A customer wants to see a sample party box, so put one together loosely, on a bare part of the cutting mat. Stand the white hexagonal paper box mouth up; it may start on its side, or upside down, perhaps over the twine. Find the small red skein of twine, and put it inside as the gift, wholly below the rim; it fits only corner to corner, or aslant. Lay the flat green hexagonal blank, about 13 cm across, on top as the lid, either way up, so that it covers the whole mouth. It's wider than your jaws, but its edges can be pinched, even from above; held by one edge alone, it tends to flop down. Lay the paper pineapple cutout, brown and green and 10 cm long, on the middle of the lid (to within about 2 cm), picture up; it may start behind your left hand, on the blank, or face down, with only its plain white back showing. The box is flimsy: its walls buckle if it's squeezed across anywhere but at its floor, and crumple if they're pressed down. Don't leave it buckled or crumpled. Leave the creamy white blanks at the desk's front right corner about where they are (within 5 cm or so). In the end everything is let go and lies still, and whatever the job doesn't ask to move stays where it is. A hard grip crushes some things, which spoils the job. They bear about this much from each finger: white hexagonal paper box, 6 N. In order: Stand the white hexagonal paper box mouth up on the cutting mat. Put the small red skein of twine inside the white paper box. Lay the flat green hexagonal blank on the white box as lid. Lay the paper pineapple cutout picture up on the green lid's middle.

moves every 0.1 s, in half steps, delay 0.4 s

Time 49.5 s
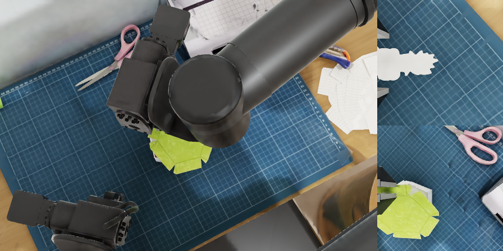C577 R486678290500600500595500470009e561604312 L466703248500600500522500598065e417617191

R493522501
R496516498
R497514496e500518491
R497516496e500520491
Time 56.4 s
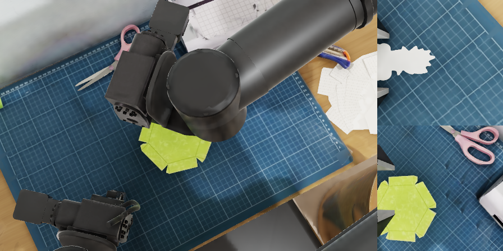C577 R486678292500600500595500469055e562605312 L466709249500600500522500598065e418619192

L502506496
L503508495
L503508495
L503506495
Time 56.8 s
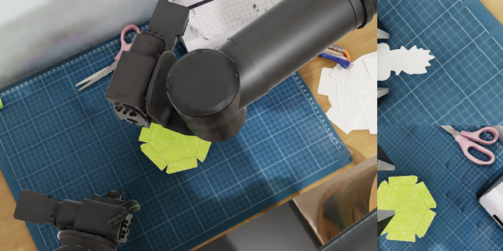C577 R486678292500600500595500469055e562605312 L465710249500600500522500598065e418619192

L500500500
hold
hold
hold
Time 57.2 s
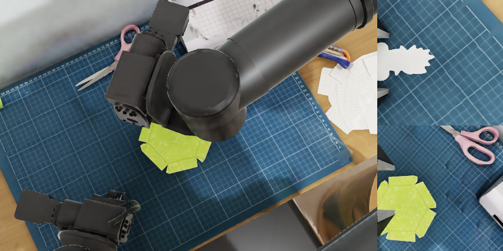C577 R486678292500600500595500469055e562605312 L465710250500600501522500598066e418619193

hold
L500500500500500500492
L500498500500500500492
L500498500500500500483
L499498497500500500486
L499500497500500500482
L499502497500500500484
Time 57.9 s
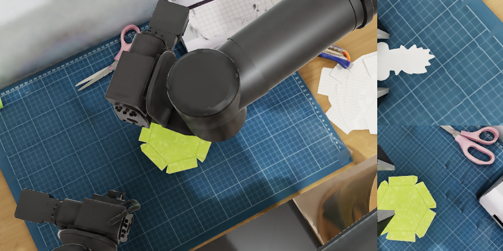C577 R486678292500600500595500469055e562605312 L466710250500600500522500598061e418619193

L501496498500500500487
L501488498500500500491
L499478497500500500491
L497470501502500501491
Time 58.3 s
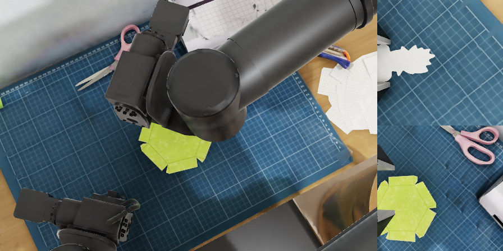C577 R486678292500600500595500469055e562605312 L466709250500600500522500598050e418619193

L496470503
L498470504
L498482504
L498492504
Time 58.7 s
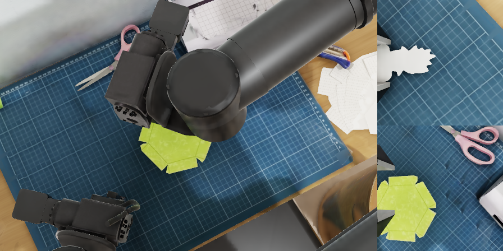C577 R486678292500600500595500469055e562605312 L466706249500600500522500598050e417618192

hold
hold
R501498498506492507500 L502494505508506502490
R502496496510486511500 L505490509514512502490
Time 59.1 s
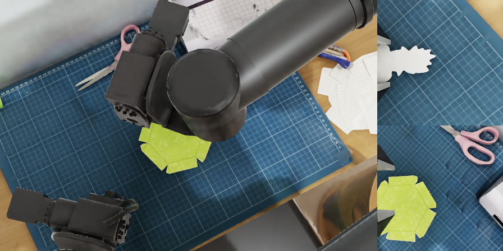C577 R486678292500600500595500469055e562605312 L466702249500600500522500597050e416616191

R507494494515480516500 L511488505521522503490
R507492494517474521500 L512486508525526503490
R511494492517472521500 L513486504527526504490
R511494492517474519500e532476513 L513486506527526504490
R509492491519472520500e528474511 L516486503525528503490
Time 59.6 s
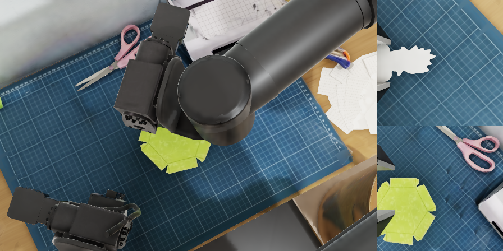C577 R486677291492599506597509478055e565604313 L467700252499599511531490595050e416615189

R510490494518472522500 L513486506526526506490
R512494493517474521500 L513486506526526506490
R511494492517474519500 L515486505527528504490
R511494492519474520500 L513486504527526504490
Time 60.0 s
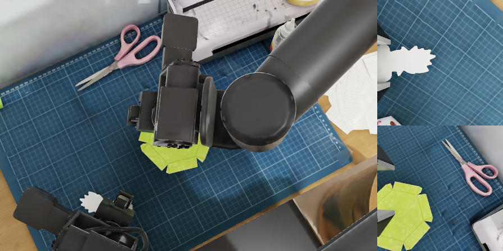C577 R486675289473595516596527500055e572601315 L469697254500595531549473583050e414613184

R511492492519474520500 L513486506527526504490
R513496491517474519500 L513488504527526504490
R511494492517472519500 L511488505526526506490
R512496493517474519500 L512488503524526505490
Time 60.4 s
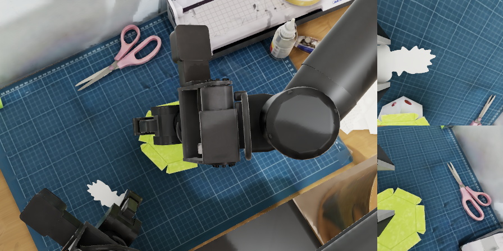C577 R487672288454586521588541523055e578599317 L472693257504587550565460565050e413610179

R512494494519474520500 L511488505524526505490
R512496493517474519500 L510488507526526506490
R512496494517474519500 L512488508527526504490
R511496496519476520500 L511488505527526504490
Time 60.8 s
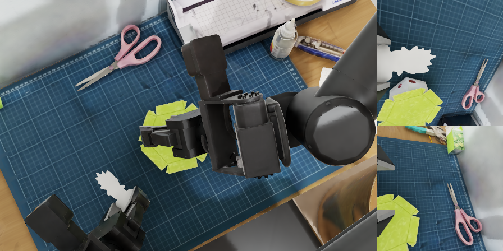C577 R488670285437575520574550545055e585596317 L476690259513575565577451541050e413608175

R511496496519476520500 L510488507526526506490
R512498494517474519500 L510488507526526506490
R511498496519474520500 L509486509528526507490
R511496496519476520500 L510488507528526507490
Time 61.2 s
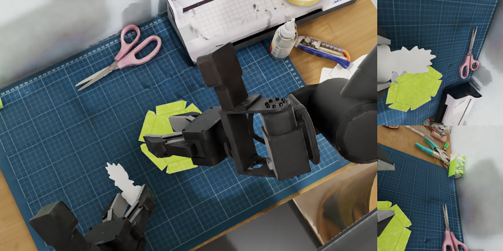C577 R489668283422561515554553565055e591595316 L478686261525561575584447515050e413606173

R511496496517476519500 L512488508527526504490
R511496496517476519500 L514488509527526504490
R511498496519476520500 L512488508527526504490
R509498495519476520500 L514486509527526504490
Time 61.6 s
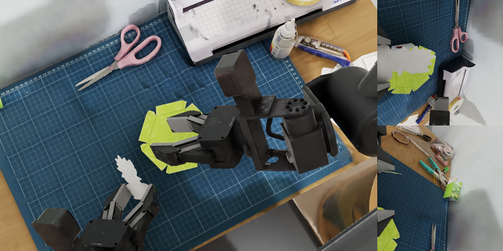C577 R490666281411545506531551580055e595595316 L481682263538546580586451487050e413606173

R510498494519474520500 L513486510528526507490
R509496495517476519500 L513486510528526507490
R509500495516478518500 L511488510525524503490
R506502496512486512500 L506492507517514501490
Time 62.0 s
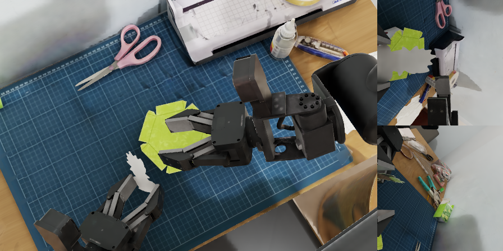C577 R491663278405531493507543590055e597595315 L484679265553531579582458462050e413608176

R504502495510486511500 L506492505516514503490
R503496493511484514500 L512492503516518503490
R504498495512484512500 L509492509518516504490
R504500497507490508500 L504494506512510503490
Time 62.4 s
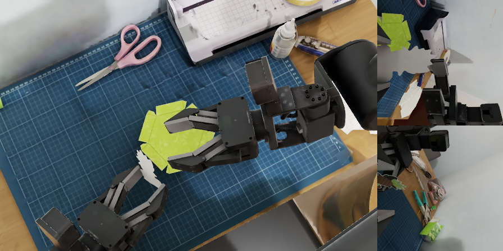C577 R492662277404520481488532594055e597597315 L486676267564519575576469443050e414611180

R503500499507492508500 L505494504510510502490
R503498493508488511500 L507492503513512502490
R503498495508488511500 L506490505513512502490
R503500495507488508500 L505494504513512502490
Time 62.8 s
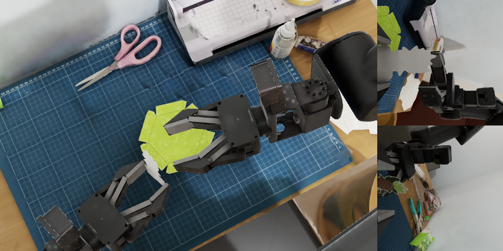C577 R493661276405513472476524594055e596598314 L488675268571513569570477433050e414613183

R502500496506492505500 L505494504511508501490
R502498496506492507500 L505496504510508502490
R504498495506490510500 L509496500510510502490
R504500495509490509500 L507494503513512502490
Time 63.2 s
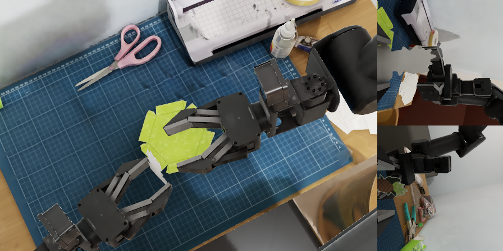C577 R494660275407508464466517593055e595600314 L489673268577508564564484425050e415614186

R502500496509490509500 L507492503513512502490
R502498496506490510500 L505494503510510502490e508512506
R503500495507488508500 L505494503510510502490
R504500495507488508500 L505494504511510501490
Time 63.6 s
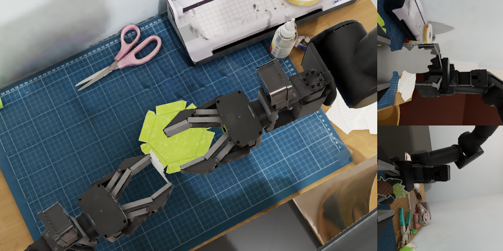C577 R494660274409505459459510591055e593601314 L490672269581504559559490420050e416616188

R502498496507490508500 L507494503513512502490
R502502496505494504500 L505498503506506501490
hold
hold
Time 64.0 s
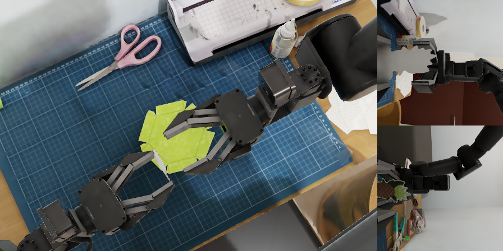C577 R495659273413501451451503587055e592602314 L491670270585501553553498415050e417618190

hold
hold
hold
hold
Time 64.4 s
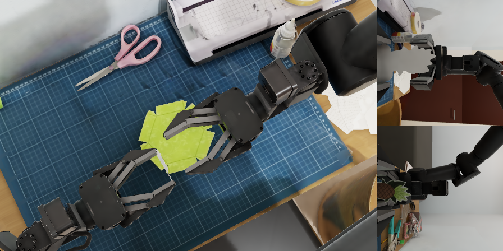C577 R495659273414500449449500586055e590602314 L491670270586500551551500414050e418619192

hold
R495500497
R488500497
R488500497
R490502498
R490502498
R490502498
R489502499
R489502499
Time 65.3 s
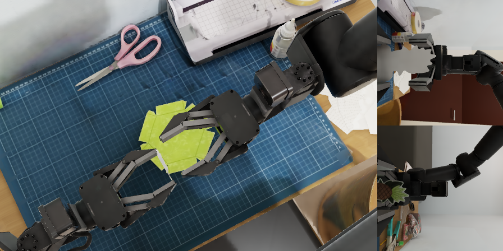C577 R493659272414500449449500586055e589603314 L492670270586500551551500414050e418619192

R489502499
R489502499
R490502498
R490500498
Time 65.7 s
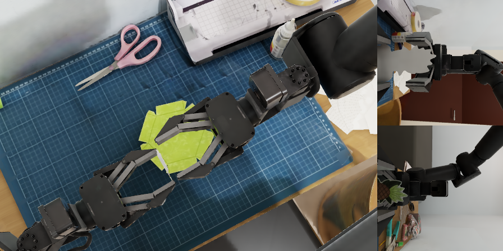C577 R491659271414500449449500586055e588603314 L492670270586500551551500414050e418619192

R490500498
R490500498
R489502499
R493502501500502500494
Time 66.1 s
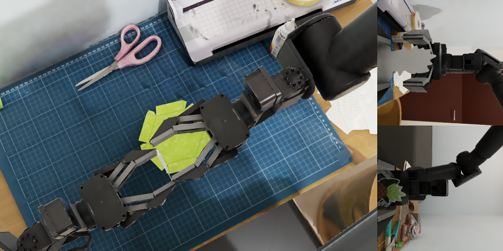C577 R489659270414500449449500586055e586604314 L492670270586500551551500414050e418619192

R497502501500502500494
R502502501500502500488
R501500503500500500488
R501500503500500500488
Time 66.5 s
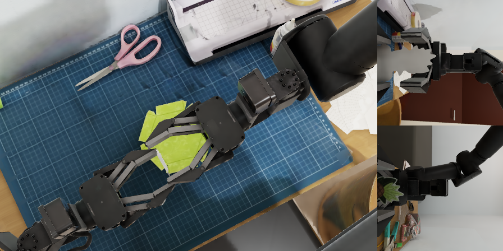C577 R488659270414500449449500586054e585604314 L492670270586500551551500414050e418619192

R498500504500502500488
R498500504500502500488
R499500502500500500494
R499500502500500500494
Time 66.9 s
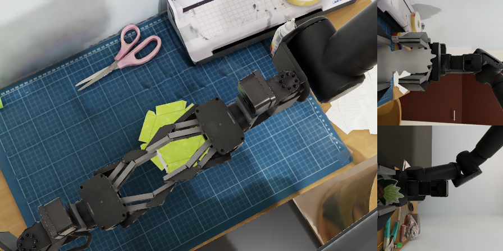C577 R488659269414500449449500586042e585605314 L491670270586500551551500414050e418619192

R499500502500500500494
R499500502500500500504
hold
hold
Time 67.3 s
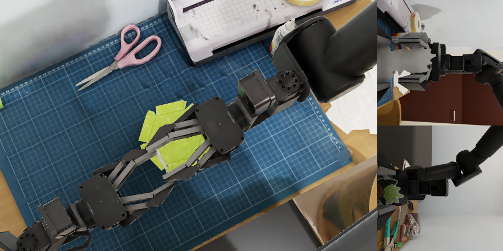C577 R488659269414500449449500586042e585605314 L491670270586500551551500414050e418619192

L501500498500502500519
L501500498500502500519
L500500500500500500515
L496500503
L496500503
hold
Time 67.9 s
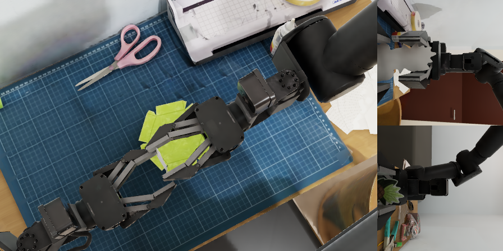C577 R488659270414500450450500586042e585605314 L492670270587500550550500413064e418619192

hold
L475498488
L451494472
L430476460
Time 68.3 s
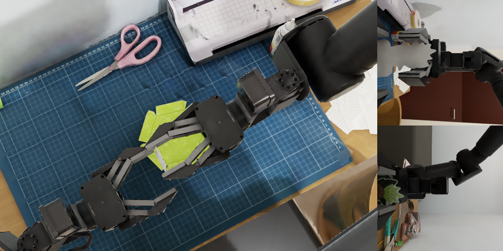C577 R488659270414500449449500586042e585605314 L492670270586500550550500414068e417618191

L423454457
L419442457
L421440456
L429444459
L435450465
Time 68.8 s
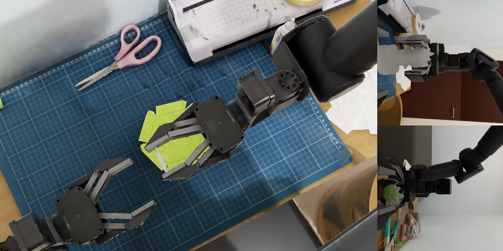C577 R488659270414500449449500586042e585605314 L480665263586500550550500414068e414612184

L457466475
L474478485
L490488493
L496496498
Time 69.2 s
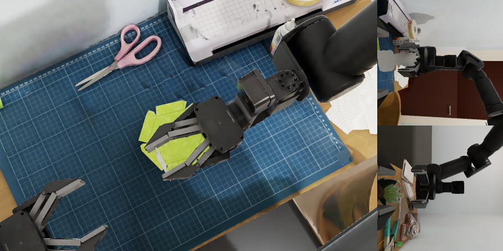C577 R488659270414500449449500586042e585605314 L465654254586500550550500414068e411602174

hold
hold
R501506503504500491500
R500512504510500483500
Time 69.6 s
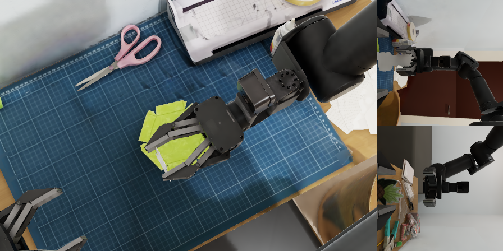C577 R488659270414500449449500586042e585604314 L461651252586500551551500414068e411599170

R498514514517500477500
R499518517522498473500
R498518519524498469500
R498516519524498469500
R498514514523496471500
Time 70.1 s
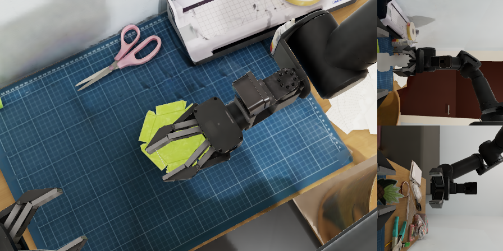C577 R488662270415513449448500585042e585598316 L461651252586500551551500414068e411599170

R498516514523496471500
R498518514523496471500
R498516513524496469500
R498516513524496469500
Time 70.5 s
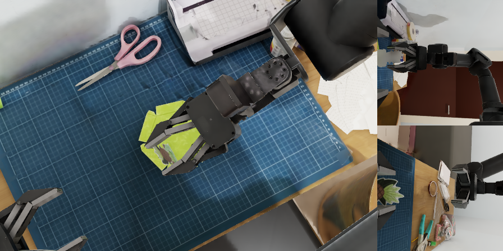C577 R488667273422540451446498584042e582584319 L461651252586500551551500414068e411599170

R498516513523496471500
R498518514523496471500
R496516513523496471500
R495516511523496471500
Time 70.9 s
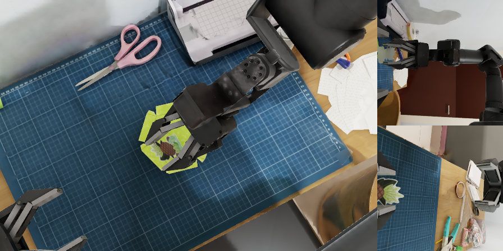C577 R488672275436564458443497582042e574571319 L461651252586500551551500414068e411599170

R496514509522496473500
R495508506515498483500
R493508510511498485500
R497514512513498482500e473502492
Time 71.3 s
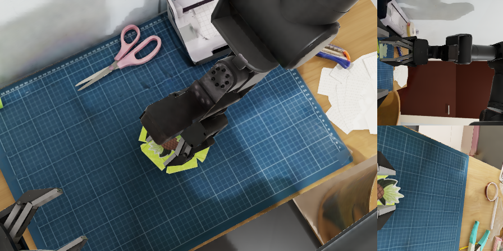C577 R489677278453583468441497580042e562562316 L461651252586500551551500414068e411599170

R494510508516498481500e473506492
R494506499507500490500
R495506497506498492500
R500510504509498486500
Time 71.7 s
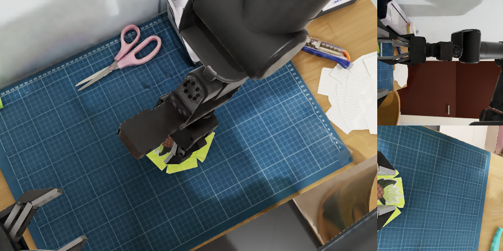C577 R489679281467591477438497579042e553558313 L461651252586500551551500414068e411599170

R496508503509498486500e484518497
R495506506510500489500e492526503
R496508498504500491500
R496508500504500491500
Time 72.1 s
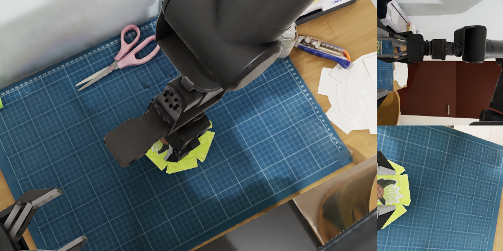C577 R489681281476595483437498578042e548559311 L461651252586500551551500414068e411599170

R496508503508500488500e486524498
R497508501508500488500e487530500
R495508496505500489500
R497510501508498488500
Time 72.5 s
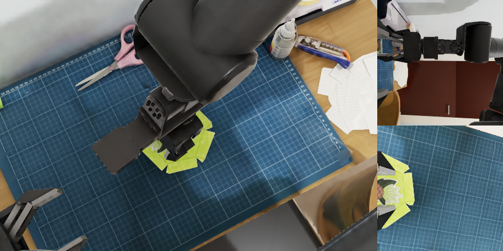C577 R489683282483598488437498577042e545562310 L461651252586500551551500414068e411599170

R498506499505498494500e495528502
R498506499503500493500e499536506
R499510497505502489500
R496510500508500488500
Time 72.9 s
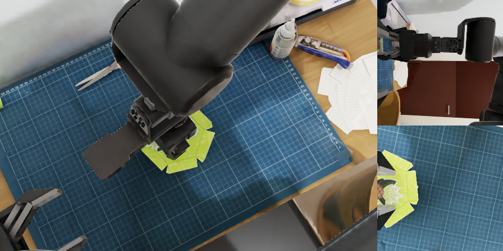C577 R489684283492600495436499577042e541565309 L461651252586500551551500414068e411599170

R498506499503500493500e491522496
Re506520505
R498502495
hold
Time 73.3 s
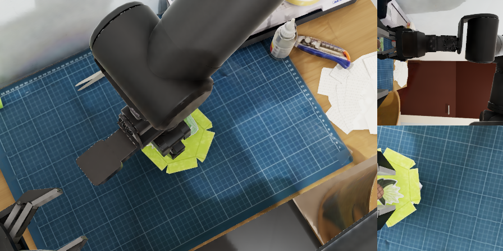C577 R489685284499600500435500576042e538569308 L461651252586500551551500414068e411599170

hold
hold
hold
hold
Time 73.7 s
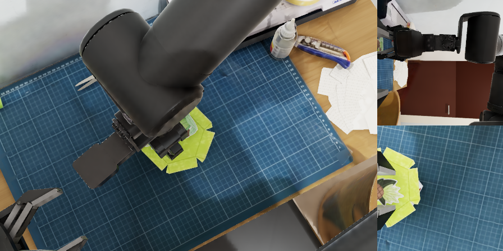C577 R488686284500600500435500576042e537571307 L461651252586500551551500414068e411599170

hold
R500508500500500500490
R502514501
R502524501e511538510
R500528500e514550509
R501526494
R498520495
R498518499
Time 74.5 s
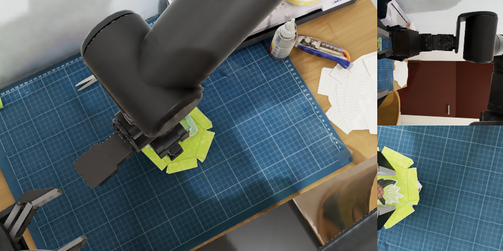C577 R488688285501600501435500576042e537574308 L461651252586500551551500414068e411599170

R500512500500500500516e509526504
R500506500502500501516e511520505
R499502497499500502513
hold
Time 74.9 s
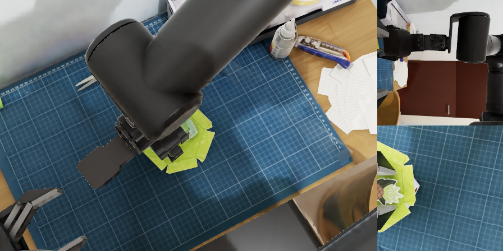C577 R489693284501600500436500577042e539580308 L461651252586500551551500414068e411599170

hold
hold
hold
R506470505
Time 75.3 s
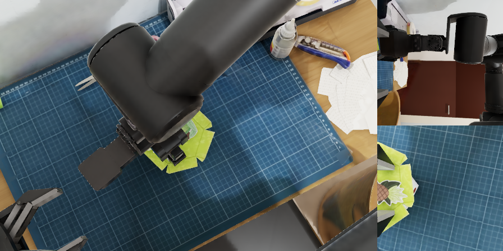C577 R489693284500600500436500576056e539583309 L461651252586500551551500414068e411599170

R514442509
R529424523
R547422531
R550428535e569452526
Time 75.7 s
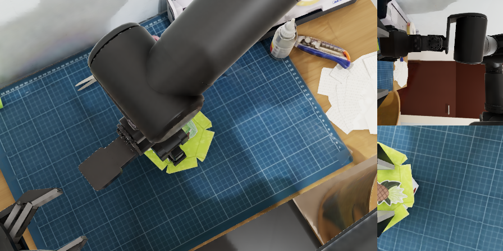C577 R490692284501600500435501576057e542580310 L461651252586500551551500414068e411599170

R544436530e564458519
R527456517
R516470512
R506486505
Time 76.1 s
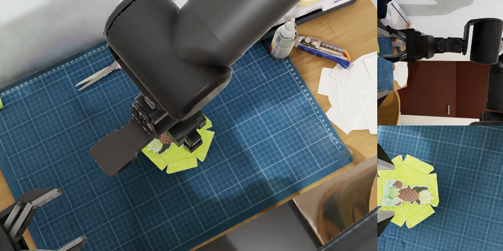C577 R498677289501600500435500576057e550571314 L461651252586500551551500414068e411599170

R501494503
hold
hold
hold
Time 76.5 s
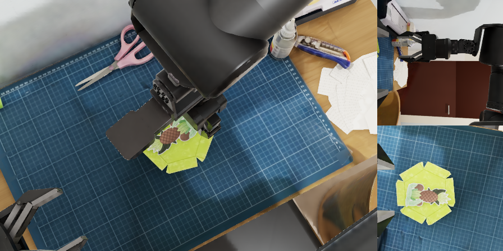C577 R502671292500600500435500576057e557566316 L461651252586500551551500414068e411599170

hold
hold
hold
hold
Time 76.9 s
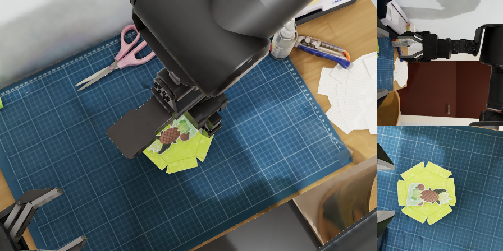C577 R502671292500600500435500576057e557566316 L461651252586500551551500414068e411599170

hold
hold
hold
hold
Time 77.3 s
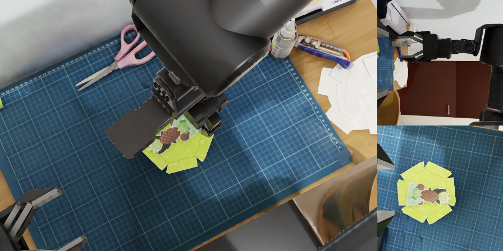C577 R502671292500600500435500576057e557566316 L461651252586500551551500414068e411599170

hold
hold
hold
hold
